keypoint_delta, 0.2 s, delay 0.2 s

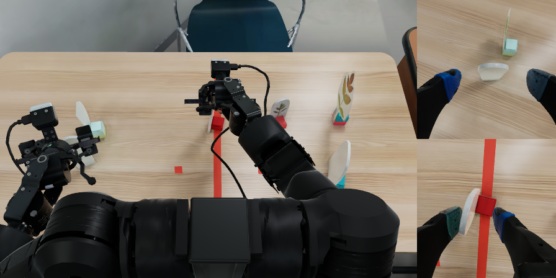R 20 845 536, -8 90 42, 100 6 6, 32. L -321 760 397, -23 69 68, 95 0 32, 73. Camera 940, 0 89 46, 100 0 0

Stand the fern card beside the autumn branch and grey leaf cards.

R495498501529502501466499497 L505490488505502500496502497
